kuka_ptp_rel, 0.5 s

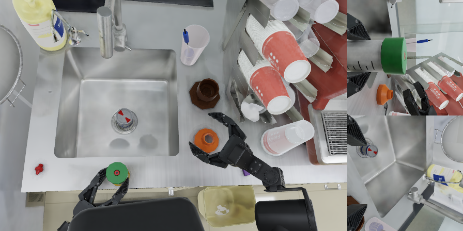R joints 41 -22 -19 -145 5 18 50, 341 -181 411, 63 62 -47, 78 -55 31, 95. L joints 51 19 -14 -109 -3 -38 -13, 212 51 345, 79 -61 0, -61 -79 0, 52. Camera 147 -7 1165, 28 -13 -95, -3 -99 12

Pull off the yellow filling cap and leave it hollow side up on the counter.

R: PTP_REL {A1 -1.52, A2 -0.54, A3 1.06, A4 0.10, A5 -0.62, A6 2.24, A7 0.51}
R: GRIP(95.6)
L: PTP_REL {A1 -6.76, A2 1.54, A3 -2.27, A4 -12.48, A5 2.39, A6 18.14, A7 -0.23}
L: GRIP(10.2)
